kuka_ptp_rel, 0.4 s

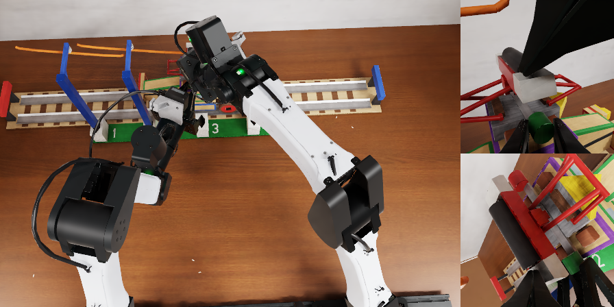R joints 34 127 123 -41 -2 84, 498 88 210, 56 42 -71, -53 -47 -70, 0. L joints -14 119 44 79 11 1, 486 95 161, 90 -42 7, -42 -91 -1, 19. Camera 29 22 899, 37 -1 -93, -4 -100 0

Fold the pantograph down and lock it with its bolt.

R: PTP_REL {A1 0.01, A2 -0.06, A3 -0.11, A4 0.08, A5 0.01, A6 -0.01}
L: GRIP(11.8)
